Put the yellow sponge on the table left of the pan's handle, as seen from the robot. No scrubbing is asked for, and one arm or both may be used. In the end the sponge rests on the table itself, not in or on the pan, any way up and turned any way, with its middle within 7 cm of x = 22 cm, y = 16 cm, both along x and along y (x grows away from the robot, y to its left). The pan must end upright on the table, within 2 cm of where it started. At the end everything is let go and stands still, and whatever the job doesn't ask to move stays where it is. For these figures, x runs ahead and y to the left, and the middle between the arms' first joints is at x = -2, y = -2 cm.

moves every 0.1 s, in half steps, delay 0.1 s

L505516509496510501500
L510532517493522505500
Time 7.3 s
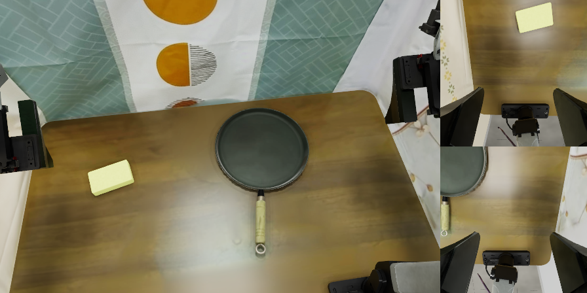C562 R586611327489589545599505515087 L419616305499589545599495511087

L515552528487536506500
L521566539485548510500
L521570545485552510500
L521572545486554512500
L517570542488556513500
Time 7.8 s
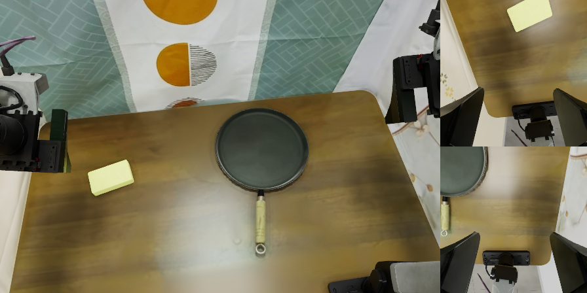C562 R586611327489589545599505515087 L422627309505593535599498489087

L517570542488558513500
L517572540486558512500
L517574540486558512500
L518576536484558512500
L516576534484558512500
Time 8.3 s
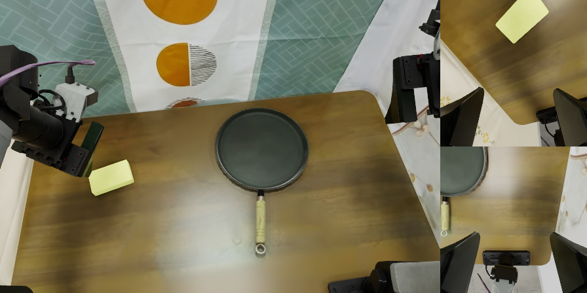C562 R586611327489589545599505515087 L427641315510597523590501457087

L514576532484558512500
L513578528484558512500
L511580524482558512500
L511582522482558512500
L510578517482556512500
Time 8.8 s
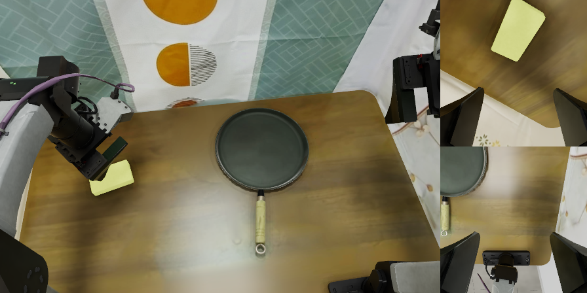C562 R586611327489589545599505515087 L430656321510599510571500430087

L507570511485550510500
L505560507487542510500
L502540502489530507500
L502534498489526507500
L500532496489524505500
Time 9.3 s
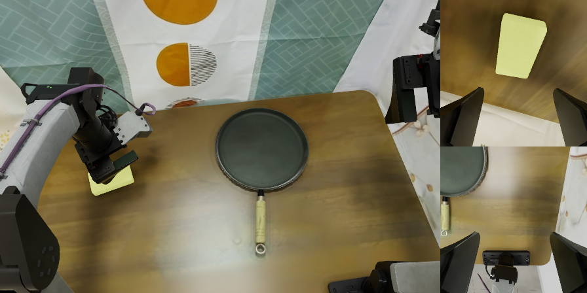C562 R586611327489589545599505515087 L431667324507600503552499415087

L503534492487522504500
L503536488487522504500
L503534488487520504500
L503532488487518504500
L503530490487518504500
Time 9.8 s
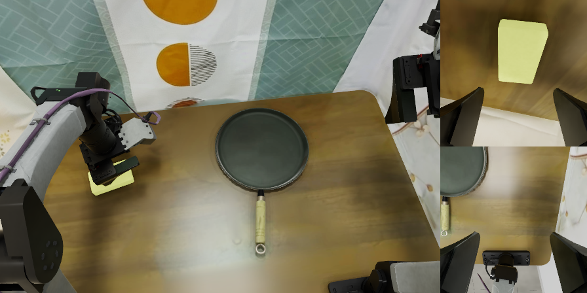C562 R586611327489589545599505515087 L430671324505600500543498410087

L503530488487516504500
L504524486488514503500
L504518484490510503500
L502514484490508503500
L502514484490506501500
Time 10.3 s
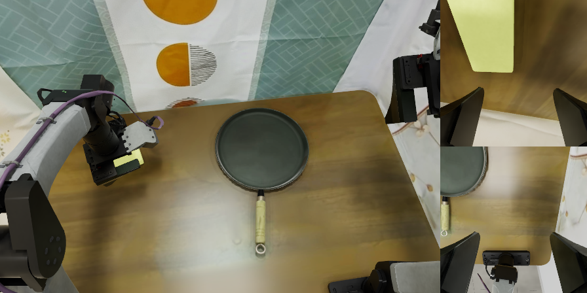C562 R586611327489589545599505515087 L430673325503600499538498408087

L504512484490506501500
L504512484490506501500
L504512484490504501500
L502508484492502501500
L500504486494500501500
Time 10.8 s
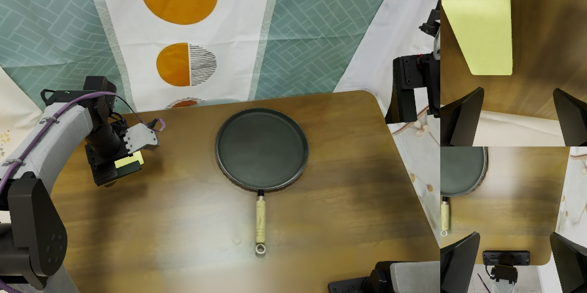C562 R586611327489589545599505515087 L431675325503600497536496407087

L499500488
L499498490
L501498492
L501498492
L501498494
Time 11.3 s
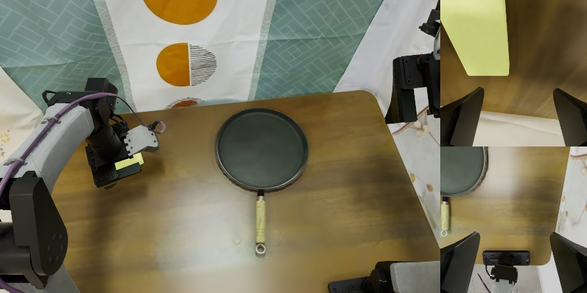C562 R586611327489589545599505515087 L431675323503600495536495407087

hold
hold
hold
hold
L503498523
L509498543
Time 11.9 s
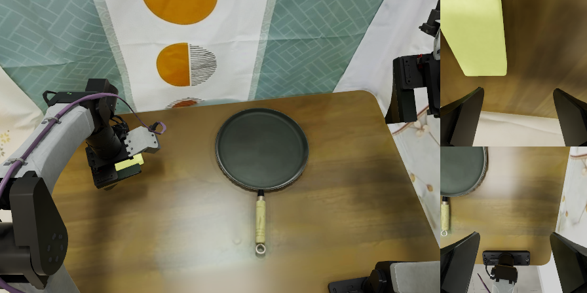C562 R586611327489589545599505515087 L431675323502600494536494407087

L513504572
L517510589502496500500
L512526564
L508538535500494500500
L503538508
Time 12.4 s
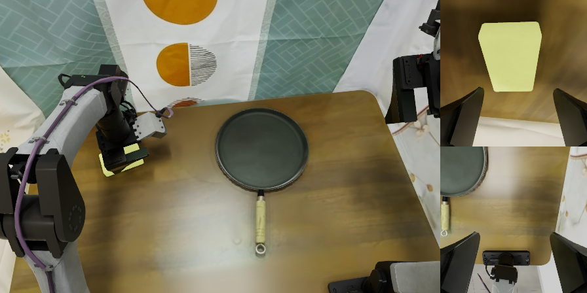C562 R586611327489589545599505515087 L433678334502600494535493407087

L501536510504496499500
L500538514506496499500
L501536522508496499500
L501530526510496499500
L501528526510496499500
